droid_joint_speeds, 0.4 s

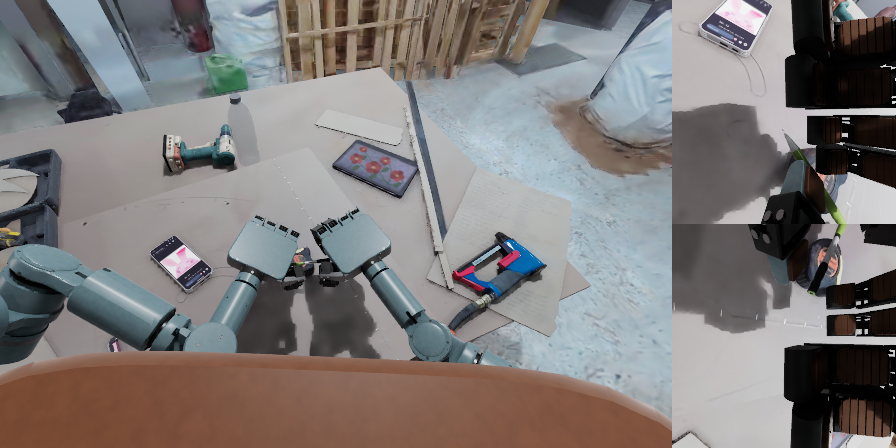R joints 113 -103 34 55 -103 -23 -74, 431 0 89, 8 -1 -100, -98 -17 -8, 36, tips -73 -74 107, -77 -118 114, -55 -132 113, -14 -82 61, 5 -92 53. L joints -129 -89 -150 -87 -131 -96 88, 425 110 77, 7 21 -97, 99 10 9, 5, tips -69 86 95, -68 103 101, -41 100 92, -12 82 61, 8 92 53. Torso joints 229. Base. Camera 60 -2 687, 61 0 -79, 3 -100 3

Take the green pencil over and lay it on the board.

[0.05, 0.01, -0.07, -0.09, -0.06, -0.05, 0.16, 0.74, 0.000, 0.000, 0.000, 0.000, 0.000, 0.000, 0.000, 0.000, 0.000, 0.000, 0.000, 0.000, 0.000, 0.000, 0.000, 0.00, 0.00, 0.00, 0.00, 0.00, 0.00, 0.00, 0.98, 0.000, 0.000, 0.000, 0.000, 0.000, 0.000, 0.000, 0.000, 0.000, 0.000, 0.000, 0.000, 0.000, 0.000, 0.000, 0.000, 0.000, 0.000, 0.000]
